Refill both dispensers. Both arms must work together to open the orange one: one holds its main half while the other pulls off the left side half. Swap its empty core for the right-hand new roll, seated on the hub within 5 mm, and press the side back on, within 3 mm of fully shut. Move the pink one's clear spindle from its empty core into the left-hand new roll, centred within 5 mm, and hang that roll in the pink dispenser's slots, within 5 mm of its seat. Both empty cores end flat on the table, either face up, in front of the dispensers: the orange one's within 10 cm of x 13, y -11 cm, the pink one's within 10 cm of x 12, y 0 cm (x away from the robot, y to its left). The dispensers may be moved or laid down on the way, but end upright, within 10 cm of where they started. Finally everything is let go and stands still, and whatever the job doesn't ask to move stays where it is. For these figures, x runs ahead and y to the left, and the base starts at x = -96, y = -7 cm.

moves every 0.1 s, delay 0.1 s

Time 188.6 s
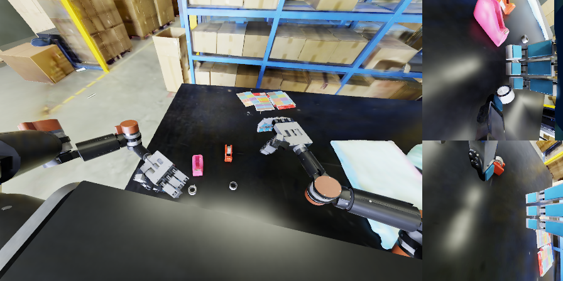C551 R561631353484598508462501408099e644605262 L452655304529596505595472483022e360598315 E512552

L497498494521501494500
L497498494521500494500
L497499495520500495500
L497499496518500496500
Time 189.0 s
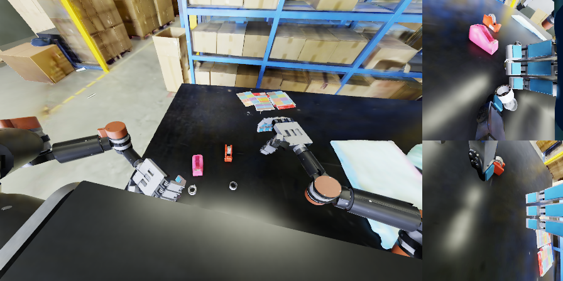C551 R561631353484598508462501408099e644605262 L451654302537585536592471473022e349592311 E512552

L498498496517500496500
L499495500511500497500
L500493504505500499500e498486506
L502490509e502484510
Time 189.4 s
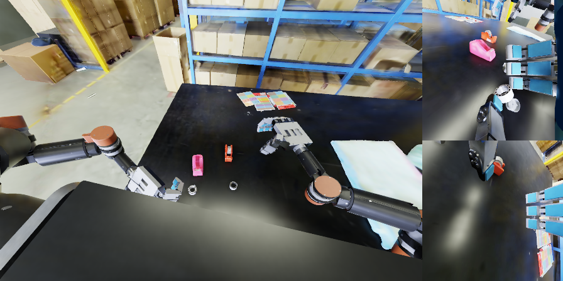C551 R561631353484598508462501407099e644605262 L451652302541573554591473467022e343588309 E512552

L502487511
L502492506
L501498501
hold
